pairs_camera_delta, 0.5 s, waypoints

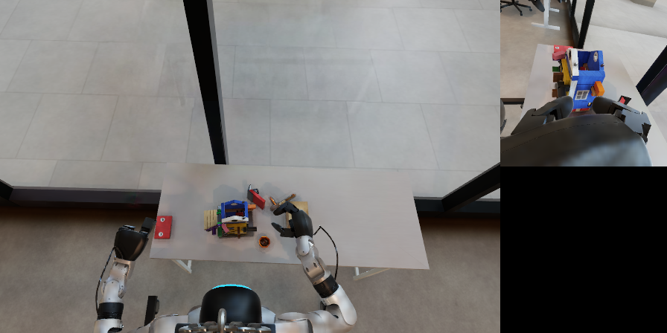R 82 168 963, -88 -3 48, 17 -96 24, 24, tips -20 72 129, -21 101 123, -51 43 53. L -317 204 941, 19 -14 97, 47 -86 -21, 69, tips 22 37 128, 21 112 127, 47 33 51. Camera 1110, 2 -45 -89

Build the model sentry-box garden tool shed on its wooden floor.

R: position x=+1 y=+0 z=+0 rotation rx=+0.0 ry=-0.1 rz=+0.7 grip=+6 index index_x=+0 index_y=-1 index_z=+0 | L: position x=-52 y=+6 z=+7 rotation rx=+14.6 ry=+13.6 rz=-31.2 grip=+8 thumb thumb_x=+0 thumb_y=-1 thumb_z=+0 index index_x=+0 index_y=+0 index_z=+0
